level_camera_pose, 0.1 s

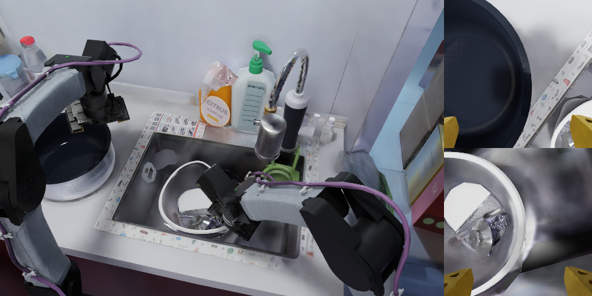R 30 791 436, 1 91 41, 81 23 -53, 66. L -303 620 606, -22 90 36, 91 6 40, 80. Camera 981, 0 76 64, 100 0 0
R508698359501591541581523447066 L424655402478590536591506540080

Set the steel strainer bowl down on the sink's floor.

R508698360502591542581523446068 L424655401478591536591507540080
